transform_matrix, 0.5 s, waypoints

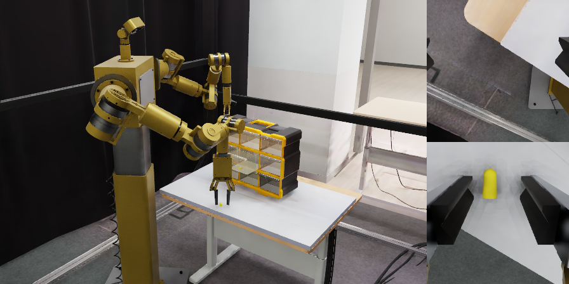R 379 -91 18, 0 0 -100, 100 8 0, 40. L 359 482 197, 4 -2 -100, 3 -100 2, 91. Camera 518 -1773 921, -10 93 -34, 99 11 0
right matrix: -0.076 0.997 0.003 0.379 0.997 0.076 0.002 -0.091 0.002 0.004 -1.000 0.018; gripper: 0.040
left matrix: 0.999 0.027 0.037 0.359 0.028 -0.999 -0.020 0.482 0.036 0.021 -0.999 0.197; gripper: 0.091

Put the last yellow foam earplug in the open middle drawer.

right matrix: -0.021 1.000 0.005 0.374 1.000 0.021 0.001 -0.088 0.001 0.005 -1.000 0.015; gripper: 0.002
left matrix: 0.999 0.028 0.036 0.359 0.029 -0.999 -0.019 0.483 0.036 0.020 -0.999 0.197
